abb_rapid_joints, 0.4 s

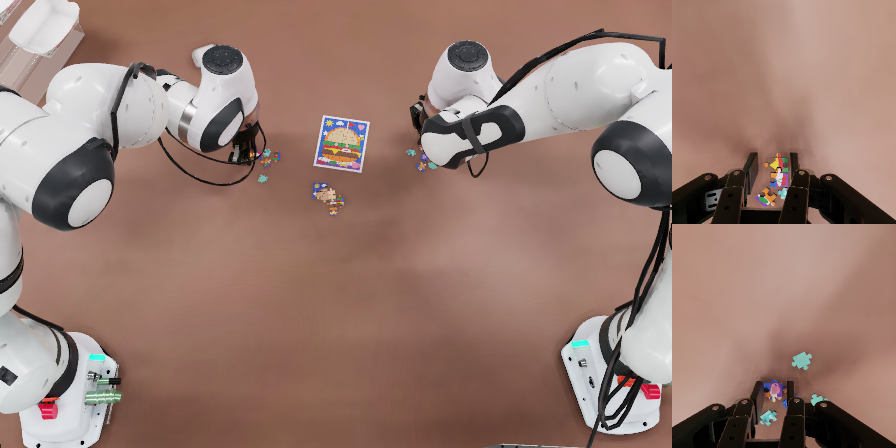R joints 32 26 2 -128 2 157 87, 462 -206 18, 5 4 -100, -81 -58 -6, 27. L joints -44 30 5 -122 -7 151 -107, 457 185 12, 0 1 -100, 97 -26 0, 31. Camera -187 17 1302, 34 -1 -94, -3 -100 0
T_ROB_R: MoveAbsJ [31.7,25.7,1.8,-127.7,1.8,157.1,87.2], vmax, fine, tool0;
T_ROB_R: g_MoveTo 26.7;
T_ROB_L: MoveAbsJ [-43.6,29.9,4.7,-121.8,-6.7,151.5,-107.2], vmax, fine, tool0;
T_ROB_L: g_MoveTo 31.4;

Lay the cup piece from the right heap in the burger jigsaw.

T_ROB_R: MoveAbsJ [31.7,26.2,1.9,-127.1,1.9,156.9,87.1], vmax, fine, tool0;
T_ROB_R: g_MoveTo 27.0;
T_ROB_L: MoveAbsJ [-43.4,30.1,4.6,-121.8,-6.8,152.3,-107.0], vmax, fine, tool0;
